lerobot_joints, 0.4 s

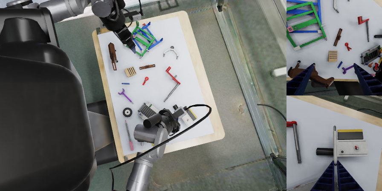R joints -28 -22 58 -86 3 52 -40, 392 -43 53, 60 20 -78, 37 -93 6, 8. L joints 18 38 18 -121 60 83 66, 239 335 176, 29 -27 -92, 34 -87 36, 94. Camera 211 -50 995, 4 16 -99, 97 -24 0
{"right_j1.pos": -28.2, "right_j2.pos": -22.4, "right_j3.pos": 57.9, "right_j4.pos": -85.6, "right_j5.pos": 3.5, "right_j6.pos": 51.8, "right_j7.pos": -39.9, "right_grip.pos": 8, "left_j1.pos": 18.2, "left_j2.pos": 37.6, "left_j3.pos": 17.8, "left_j4.pos": -120.5, "left_j5.pos": 59.5, "left_j6.pos": 82.6, "left_j7.pos": 66.2, "left_grip.pos": 91}

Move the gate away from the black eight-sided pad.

{"right_j1.pos": -29.0, "right_j2.pos": -23.9, "right_j3.pos": 66.0, "right_j4.pos": -86.8, "right_j5.pos": 10.7, "right_j6.pos": 43.4, "right_j7.pos": -46.4, "right_grip.pos": 0, "left_j1.pos": 2.8, "left_j2.pos": 28.3, "left_j3.pos": 4.7, "left_j4.pos": -116.9, "left_j5.pos": 45.4, "left_j6.pos": 86.9, "left_j7.pos": 42.6, "left_grip.pos": 91}
